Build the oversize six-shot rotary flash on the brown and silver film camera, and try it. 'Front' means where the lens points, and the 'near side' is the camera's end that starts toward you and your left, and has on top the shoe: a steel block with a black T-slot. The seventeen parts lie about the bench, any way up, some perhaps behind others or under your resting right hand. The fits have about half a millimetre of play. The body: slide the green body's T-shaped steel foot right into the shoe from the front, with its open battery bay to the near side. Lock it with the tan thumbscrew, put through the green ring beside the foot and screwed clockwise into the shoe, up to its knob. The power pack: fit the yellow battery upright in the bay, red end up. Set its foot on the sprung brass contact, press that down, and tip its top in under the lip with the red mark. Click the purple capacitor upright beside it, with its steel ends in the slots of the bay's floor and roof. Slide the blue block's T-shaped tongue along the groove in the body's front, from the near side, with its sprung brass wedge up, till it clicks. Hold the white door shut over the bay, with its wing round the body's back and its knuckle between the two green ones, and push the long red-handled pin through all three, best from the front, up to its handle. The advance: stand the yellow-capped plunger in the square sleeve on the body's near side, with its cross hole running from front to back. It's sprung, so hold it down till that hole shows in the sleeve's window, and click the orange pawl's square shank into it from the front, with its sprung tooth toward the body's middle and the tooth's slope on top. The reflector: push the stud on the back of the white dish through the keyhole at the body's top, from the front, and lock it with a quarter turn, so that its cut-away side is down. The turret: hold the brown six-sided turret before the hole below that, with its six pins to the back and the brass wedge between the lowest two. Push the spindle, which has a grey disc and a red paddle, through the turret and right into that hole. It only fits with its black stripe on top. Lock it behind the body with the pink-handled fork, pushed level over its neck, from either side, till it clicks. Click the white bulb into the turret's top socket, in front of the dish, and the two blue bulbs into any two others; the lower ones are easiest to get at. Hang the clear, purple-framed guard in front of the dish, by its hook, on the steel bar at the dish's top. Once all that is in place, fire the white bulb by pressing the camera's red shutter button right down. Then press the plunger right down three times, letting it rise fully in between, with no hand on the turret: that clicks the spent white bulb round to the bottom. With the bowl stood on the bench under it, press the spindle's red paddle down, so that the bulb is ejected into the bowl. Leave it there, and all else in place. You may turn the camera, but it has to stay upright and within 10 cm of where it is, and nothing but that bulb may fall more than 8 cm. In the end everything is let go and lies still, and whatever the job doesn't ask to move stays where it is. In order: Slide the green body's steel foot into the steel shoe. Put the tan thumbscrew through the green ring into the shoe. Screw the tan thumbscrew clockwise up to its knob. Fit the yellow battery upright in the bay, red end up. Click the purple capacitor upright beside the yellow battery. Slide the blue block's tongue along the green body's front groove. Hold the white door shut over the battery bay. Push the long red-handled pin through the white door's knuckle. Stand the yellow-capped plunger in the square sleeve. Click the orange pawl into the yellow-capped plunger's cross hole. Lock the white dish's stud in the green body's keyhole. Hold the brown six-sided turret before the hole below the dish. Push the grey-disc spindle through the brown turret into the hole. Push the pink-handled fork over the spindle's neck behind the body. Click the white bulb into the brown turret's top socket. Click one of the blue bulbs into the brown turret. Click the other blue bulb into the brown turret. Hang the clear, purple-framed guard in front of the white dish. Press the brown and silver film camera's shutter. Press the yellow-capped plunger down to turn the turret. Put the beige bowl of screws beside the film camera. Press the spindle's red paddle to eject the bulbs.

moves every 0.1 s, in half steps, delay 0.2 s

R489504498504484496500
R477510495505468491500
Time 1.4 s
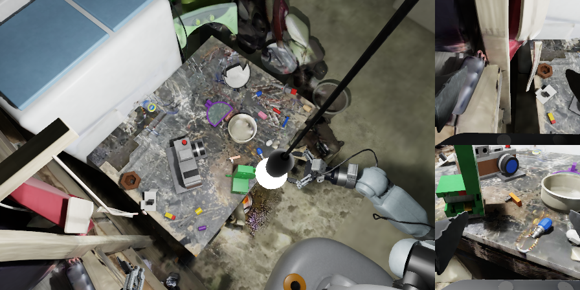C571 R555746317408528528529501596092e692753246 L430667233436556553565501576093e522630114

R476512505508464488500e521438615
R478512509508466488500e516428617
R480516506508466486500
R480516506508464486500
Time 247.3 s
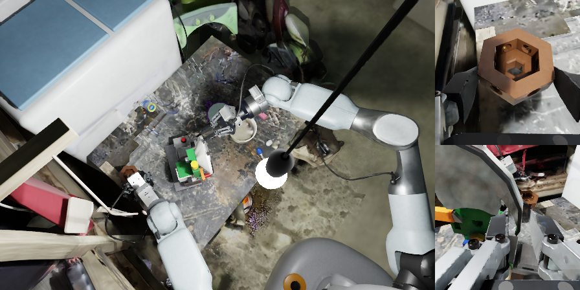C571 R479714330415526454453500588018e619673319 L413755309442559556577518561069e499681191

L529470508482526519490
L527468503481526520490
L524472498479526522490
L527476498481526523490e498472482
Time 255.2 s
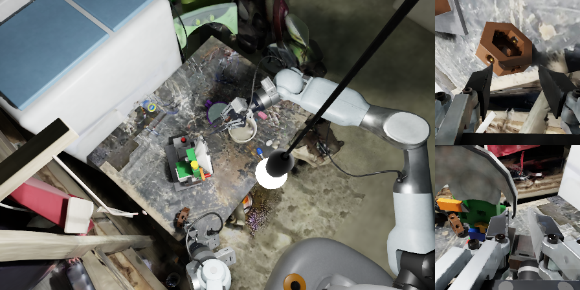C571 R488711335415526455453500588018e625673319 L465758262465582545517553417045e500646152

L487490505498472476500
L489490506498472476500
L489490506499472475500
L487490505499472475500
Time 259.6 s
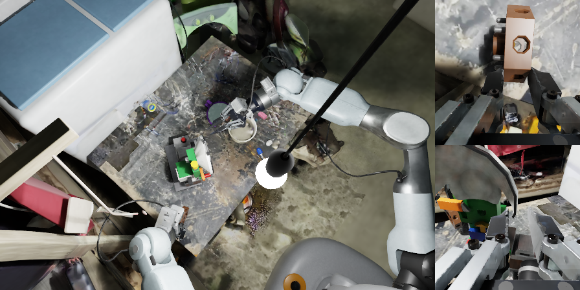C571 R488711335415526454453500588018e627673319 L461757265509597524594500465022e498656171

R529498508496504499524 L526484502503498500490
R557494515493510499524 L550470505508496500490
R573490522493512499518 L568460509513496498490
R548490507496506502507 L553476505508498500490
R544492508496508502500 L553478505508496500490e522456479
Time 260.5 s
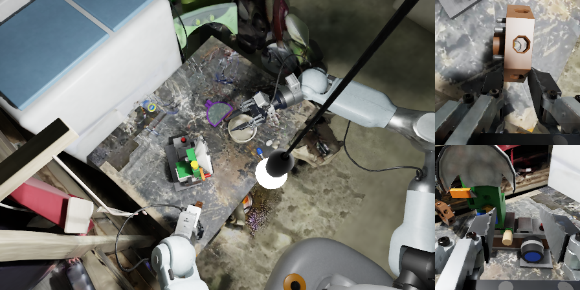C571 R509710343410524465466508594042e649677317 L479746268506592538596504474022e503643160

R556498517493510499500 L556470514516492498490e532454481
R567500530493514499500 L564464514516492501490
R544498517494510500500 L545482504510496501490
R543496516494510500500 L546478510513496498490
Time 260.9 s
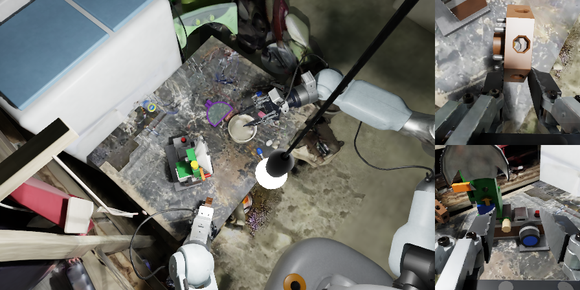C571 R520711348407524471473513595042e660682314 L489741271504588547598506480022e506637155

R553504520493510499500 L550470520518490498490e529468484
R565504530492514500500 L563464523520490499490e536460485
R543502518494510500500 L544480511511494502490
R540498519496510502500 L539486512511494500490
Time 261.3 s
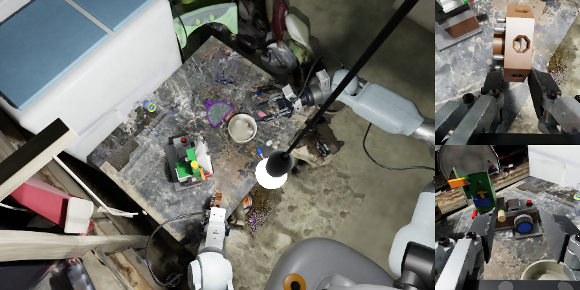C571 R530713352406524476481518596042e669688311 L497735274501582557599507487022e509634151

R550502522494512500500 L537478521518490498490
R563506535492516500500 L548472525521490498490
R542502520494510500500 L536484514514494500490
R539500520496510502500 L529486516514494500490
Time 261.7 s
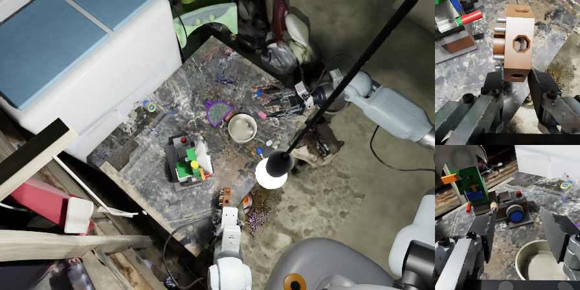C571 R541715358404525484490523597042e677696307 L504731278497575566600508495022e511632149

R549508527494512500500 L521484525517490499490
R561514538493516499500 L528484529520490499490
R539506526494512500500 L523492519513494498490
R536506529494512500500 L519498518513494498490
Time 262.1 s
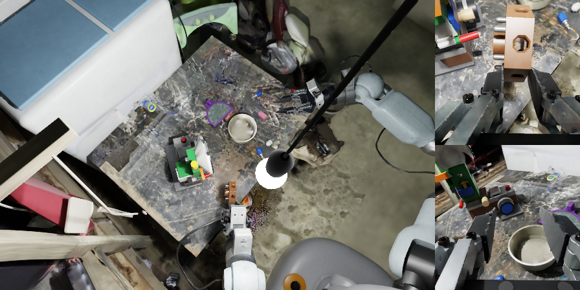C571 R550718363404526491498527596042e682703302 L508728283492566574600508503022e510632148

R545516531493514499500 L508492529517490499490
R555524541491518497500 L515496531518490498490
R538516530496512499500 L512496522514494500490
R535518530496512499500 L504502523514494500490
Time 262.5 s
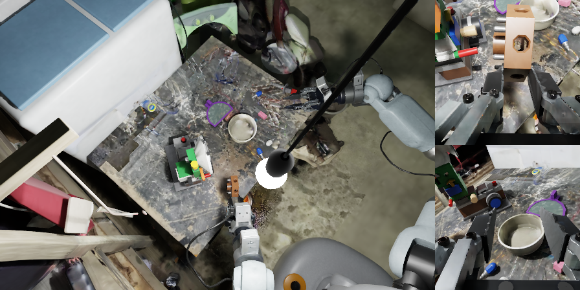C571 R559722369404527499508532594042e686708298 L509726289488558581599507510022e509634151

R542526537491514497500e517498485 L493502531517490499490
R554536545490518496500e518496484 L491506536518488498490e471540531
R538526533494514497500 L495502526513494498490e474536519
R532528530494514497500 L485506527513494498490
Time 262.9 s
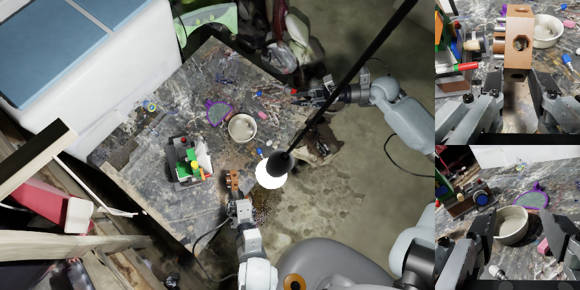C571 R567727376404529507517536591042e688711296 L508727294482548586598505518022e505639156

R535536538493516496500 L470504538520490499490
R542544545490518496500 L466516542520488499490
R531534532491512497500e508484497 L475514526511492500490
R526536530494512497500e506478500 L478508523510494498490e478542515
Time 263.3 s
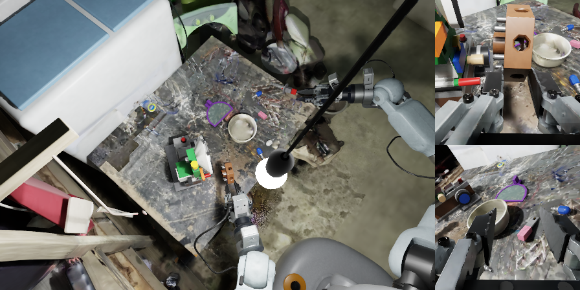C571 R574733384406532515528541587042e690710294 L504728301477538590597502524022e501646161

R530544539494516495500 L474504528514492500490e475548515
R535554544491518495500 L470510529514490500490
R524536530493512496500 L484504520508494500490
R518540531493512496500 L481500520506498500490
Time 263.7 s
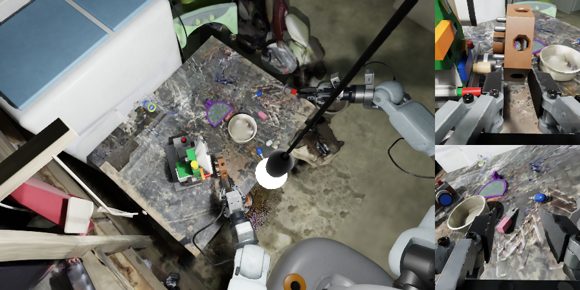C571 R580742390409535523537545581042e691708294 L499731306472531591596500529022e497654166

R515546536493514496500 L474500525506498500490e485538505
R521556542493516493500e491478513 L471500528508496500490e482544505
R515538531496512496500e493478510 L478500518507496498490
R508536524496510496500 L489496509
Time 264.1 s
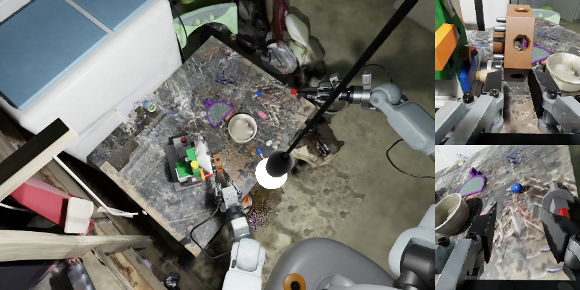C571 R583751397413539529546548575042e690707295 L495732310471527592595498531022e495659169

R504536523496510499500 L499494504
R503532520497508497500 L503494503
R502524516497506497500 L503496503e490520490
R499516516 L503498503e488522489
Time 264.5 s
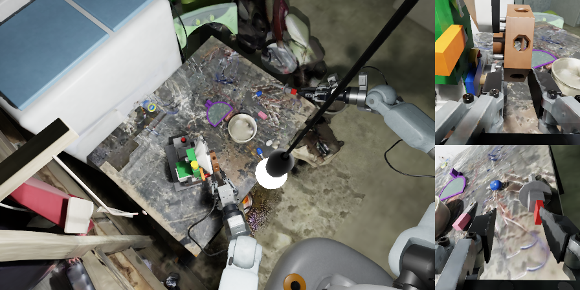C571 R585758401416542533552549570042e688704298 L493732311470526592595498532022e494663169

R499514513499504499500 L497500497
R500512511 L499498499
R499508510500504500500
R499508510
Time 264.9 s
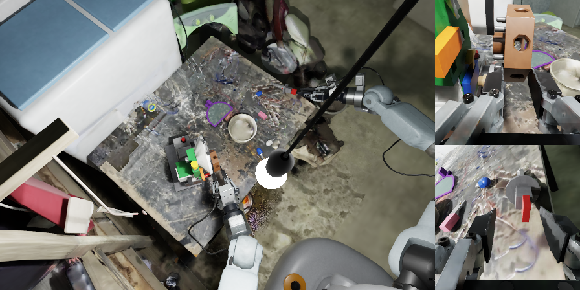C571 R585762404417543535554550568042e686702300 L494731312470526592595497531022e493665168

R499510510499504499500 Le491516492
R500506508 Le490520490
R499500504
hold
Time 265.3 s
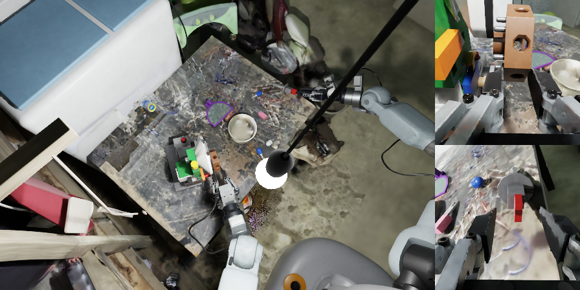C571 R585764405418544536556550566042e685702301 L494731312470526592595498531022e492666167

R499496501
R499496501
R499496501
R499496501
R499496501
R499496501
R499496501
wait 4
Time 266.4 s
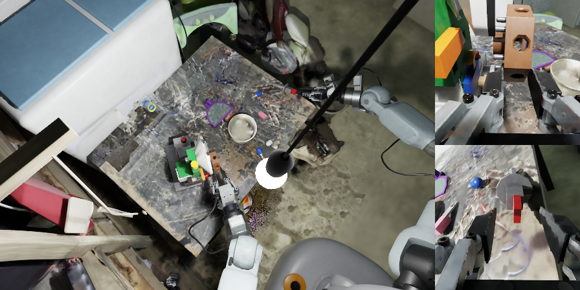C571 R584763406418544537556550566042e683700302 L494731311470526592595498531022e492667167

hold
R482510508
R462520517
R454528517
R461534518
R482530510
R496522504
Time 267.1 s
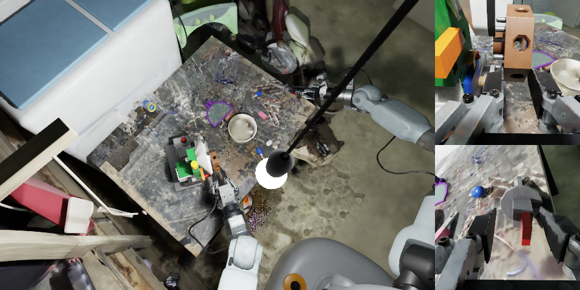C571 R575766409417542537555551566042e676694308 L494731311470526592595498531022e492667167

R499514504
R497510503
R500506500
R506506500501502499460
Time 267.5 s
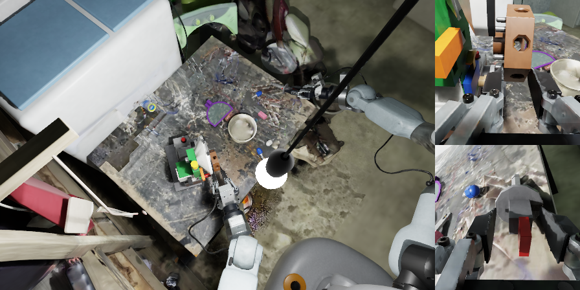C571 R573768410418544537556550566042e670691311 L494731311470526592595498531022e492667167

R504506498501502499460
R498502496500500500468
R497500497500498500481
R499500499500498500481
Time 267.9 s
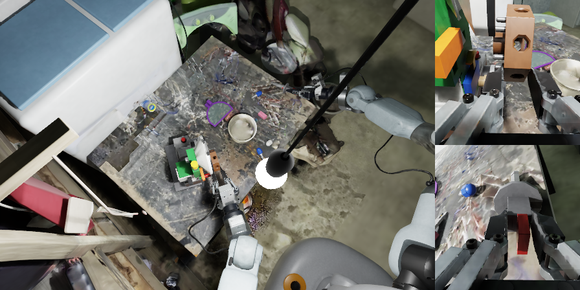C571 R574769410418544538557549566020e670691311 L494731311470526592595498531022e492667167

R500502500500500500481
R503504500
R501504499
R501492499
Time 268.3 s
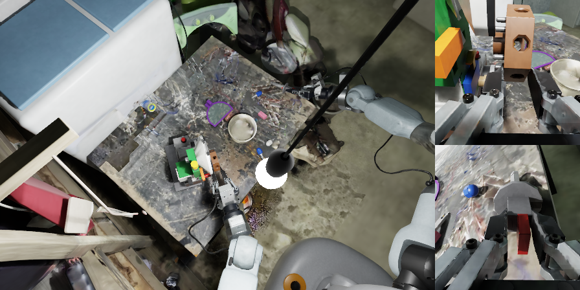C571 R574768411418544538557549566020e671691311 L494731311470526592595498531022e492667167

R500480497
R497456497
R494442497
R493456499
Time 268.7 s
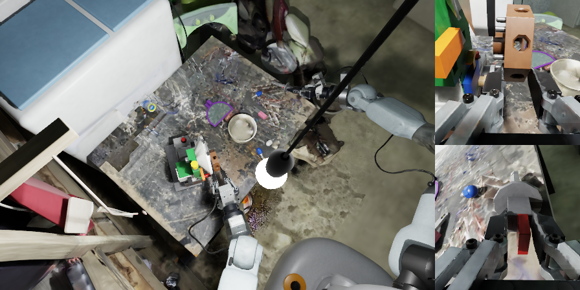C571 R575766410419545537558548566020e673692309 L494731311470526592595498531022e492667167

R493478499
R497500497
hold
hold
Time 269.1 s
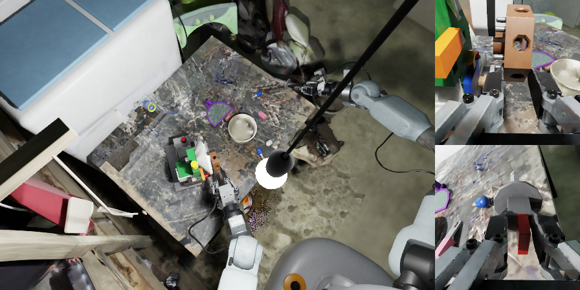C571 R574760410418544538557549566020e676695307 L494731312470526592595498531022e492667167

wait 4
L496500504
L492500509
L492500509
L493500510
L493500513499498499490
L493498510e494518500
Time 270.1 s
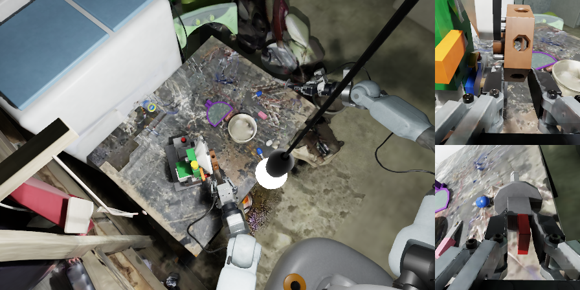C571 R574760410418544537557549566020e676695307 L492731313470526592595498531022e492668167

L497496506e494516497
hold
hold
hold
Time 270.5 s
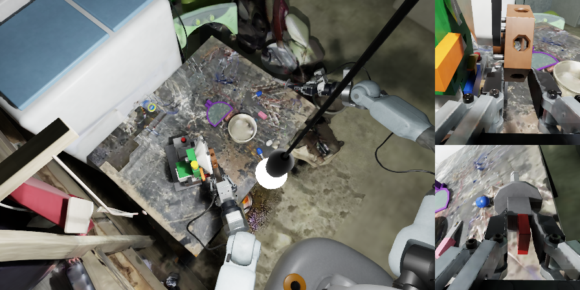C571 R574760410418544537557549566020e678696306 L492731314470527592595497532022e491670168

R487492479516494498490
R472482460530488498490
R457474443534486502490
R453470442534486502490
R454472441534486502490
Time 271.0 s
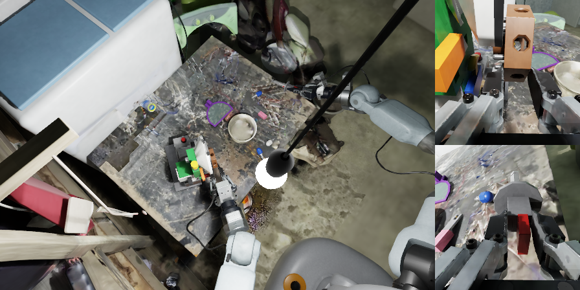C571 R571758405417539540554535577020e681699304 L492731314469527591595497532022e491670168

R456472442535486500490
R460476440534486499490
R460476440534486499490
R460476443534486499490
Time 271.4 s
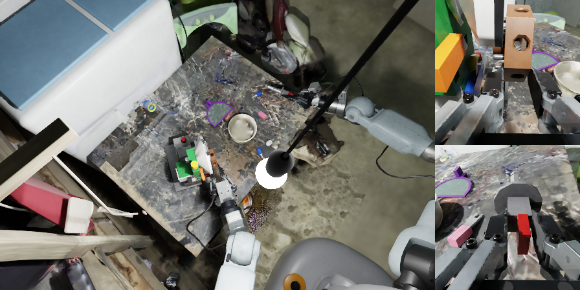C571 R563754395414530541546513588020e686704299 L492731314469527591595497532022e491670168

R460478443534486499490
R460478443534486499490
R461480442534486499490
R463482443535486497490
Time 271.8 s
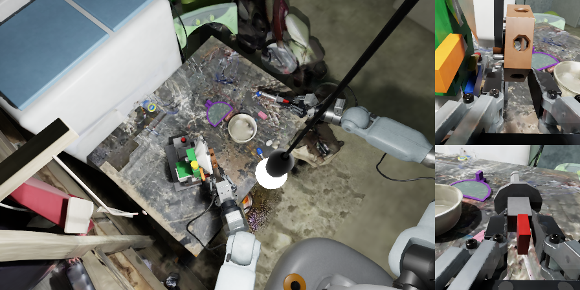C571 R556749385410520539538488592020e688705298 L492731314469526591595497532022e491670168

R463482443535486497490
R463480443534486499490
R461480442532486498490
R463480443532486498490
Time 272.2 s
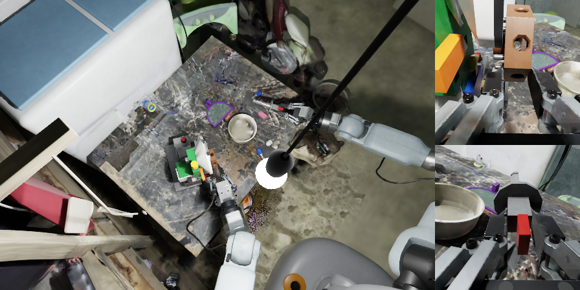C571 R549745374407512535529464589020e688704298 L492731314469526591595497532022e491670168

R463478443534486499490
R461480445535486497490
R463480443535486497490
R463478443534486499490
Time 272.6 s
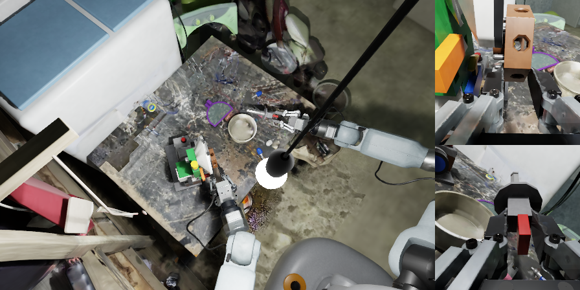C571 R542741364404507529519441579020e686702299 L492731314469526591595497532022e491670168

R464480445534486499490
R463480443534486499490
R461478445534488499490
R463478443535488497490
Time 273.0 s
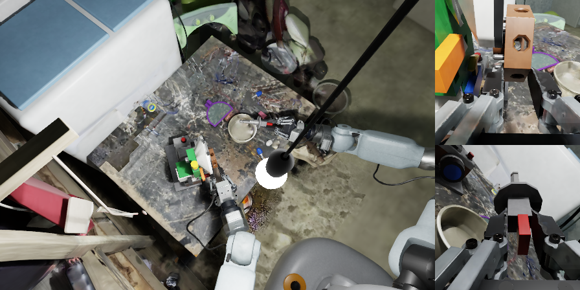C571 R535737354402502520512422562020e684700302 L492731314469526591595497532022e491670168

R464478445535486497490
R464476447534486499490
R463476449534488499490
R463476446535488497490
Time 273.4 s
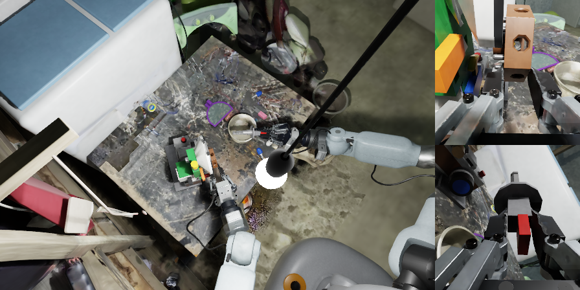C571 R528733343401500511505409541020e680698304 L492731314469526591595497532022e491670168

R463474446537486499490
R476478467521492501490
R478480474516494501490
R476484470520492499490
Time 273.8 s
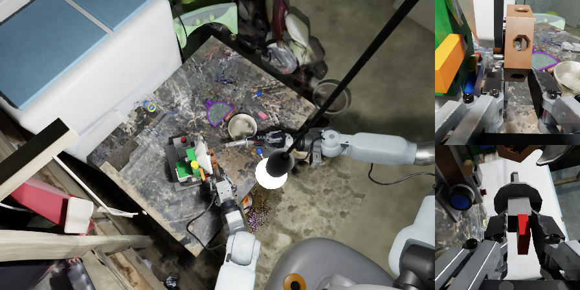C571 R521730334400500503501402520020e677695307 L492731314469526591595497532022e491670168

R473480467521492501490
R482482478514496502490
R484486482509496503490
R484488485507496501490
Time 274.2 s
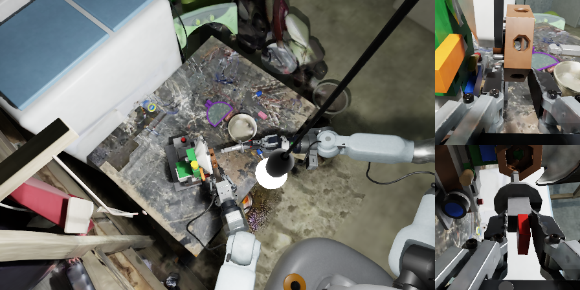C571 R518729329400501499499400508020e674693309 L492731314469526591595497532022e491670168

R484492488507498501490
R487492491506500500490
R487494488506498500490
R487492488507498501490
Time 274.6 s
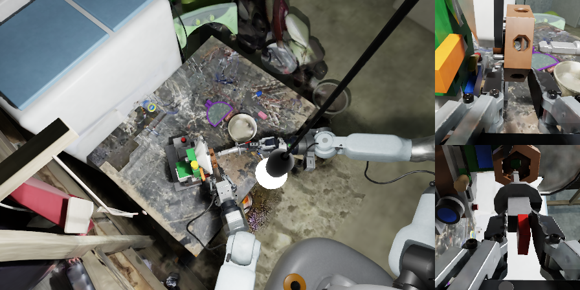C571 R515727327400501497499400504020e671691310 L492731314469526591595497532022e491670168

R486492489507498501490
R493496493
R498496496
R500496500
